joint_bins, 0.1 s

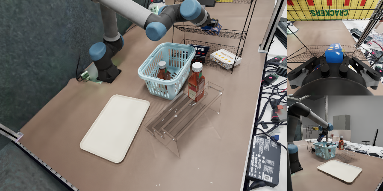R joints -182 -74 101 -125 -38 -79, 598 309 260, 11 78 -62, 99 -14 -1, 51. Camera 800 -594 724, -46 51 -73, 85 48 -20

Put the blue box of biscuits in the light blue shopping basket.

128 128 128 128 127 128 34
